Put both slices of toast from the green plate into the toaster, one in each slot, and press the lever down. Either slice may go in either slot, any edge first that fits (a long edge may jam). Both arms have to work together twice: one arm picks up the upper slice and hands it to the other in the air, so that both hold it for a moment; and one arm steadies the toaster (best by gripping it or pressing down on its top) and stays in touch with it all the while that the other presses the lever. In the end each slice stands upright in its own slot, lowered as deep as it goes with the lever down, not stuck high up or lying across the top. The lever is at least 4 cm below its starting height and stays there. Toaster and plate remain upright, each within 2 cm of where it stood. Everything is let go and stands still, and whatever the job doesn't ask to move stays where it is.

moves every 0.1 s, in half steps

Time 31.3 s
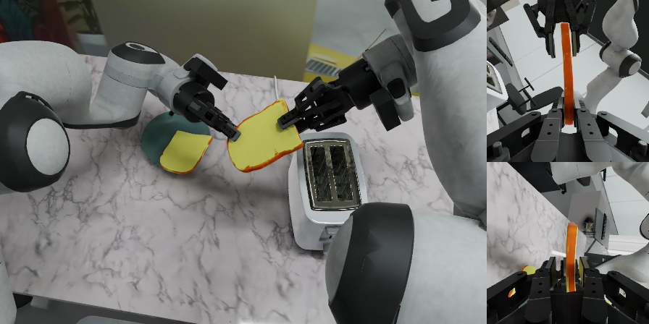C560 R522647350416548473453412489030e545573261 L499657352563477426449416483010e420607312

R497496505
R497498507505502503470
R497498507505502503470
R497498505505500503471
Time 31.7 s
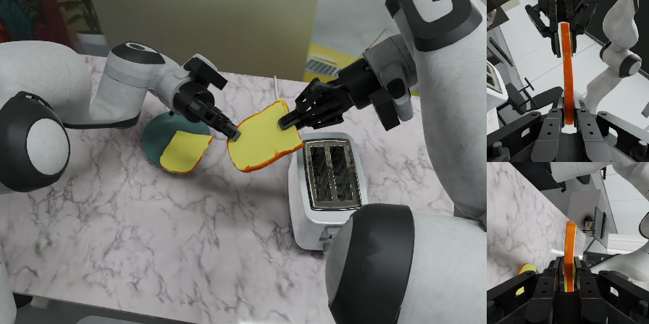C560 R522646350416548474454412488015e545573261 L499657352563477426449416483010e420607312

R498500502502500502485
R500502502500500500493
R500502502500500500493
R500502502500500500493
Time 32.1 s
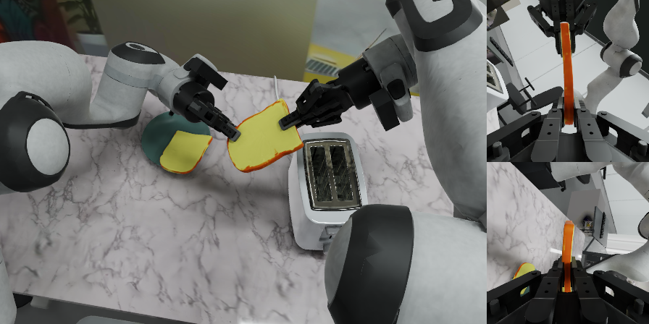C560 R522646350416547475455412487007e545573261 L499657352563478426449416483010e420607312

hold
hold
hold
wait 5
L500498498500500500526
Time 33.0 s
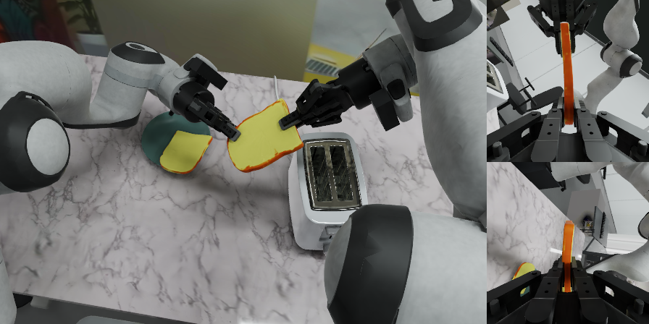C560 R522646350415547475455412487007e545573261 L499657352563478426449416483010e420607312

L500498498500500500526
L500498498500500500526
L502502502500498500514
L503504504
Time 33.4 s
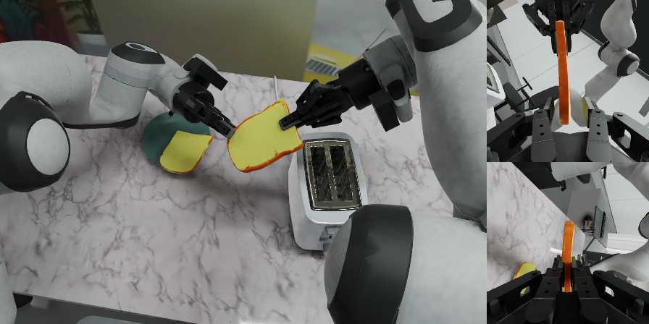C560 R522646350415547475455412487007e545573261 L499656351562476425448416484036e420607312

L503504504
L503504504
L503504504
L503504504
L503504504
L503504504
hold
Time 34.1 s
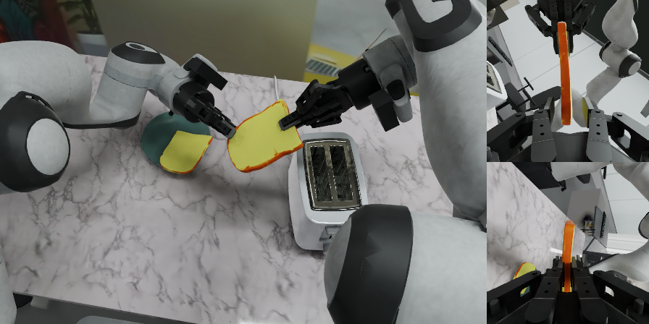C560 R522646350415547475455412487007e545573261 L499657351562477425449416483036e420607312

R507494503 L483508523
R515490506 L462514546
R521486507 L445520567
R533488505502504486494 L450524556510498511500
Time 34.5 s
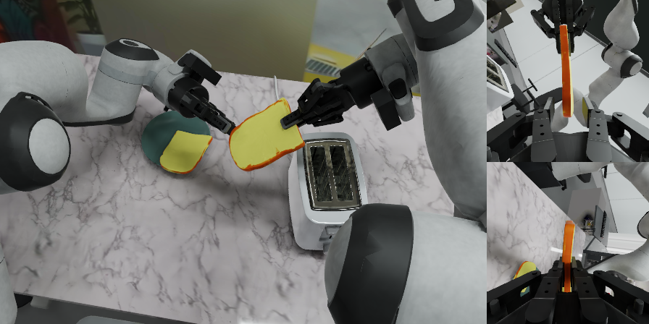C560 R522646351416548476454412487007e545573261 L497658355565479427450416481036e420608313

R543492502502506471494 L459526536519498521500
R552494496504508457494 L472524514527496530500
R555494490506510446494 L486520504534494537500
R554486484508510444494 L491514495538492541500
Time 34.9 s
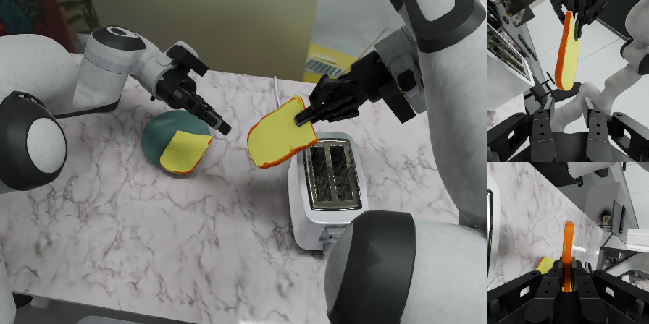C560 R530647353424562480439422488007e544572258 L492664362569497428464412468036e419606312

R553482478508510444494 L492514487540490540500
R553486474508512444494 L491516479540490540500
R554490472508512444494 L488520473540490540500
R556496471508512444494 L486524472540490540500
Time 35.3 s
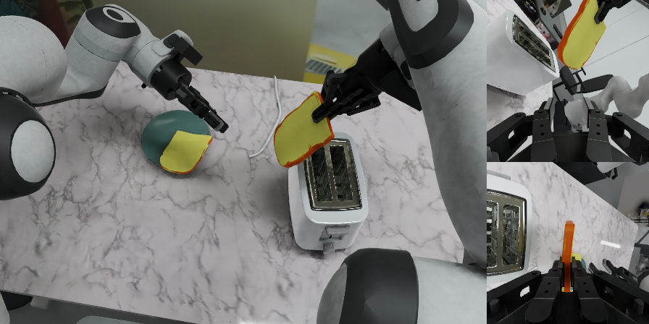C560 R538645353442580487420441489007e542568250 L491666363571526435484415450036e421594304

R556500471508512444494 L484524472540490540500
R554504472508512446494 L484524472540490540500
R554508472508512446494 L482524472540492540500
R553514474508512446494 L482524474540492540500
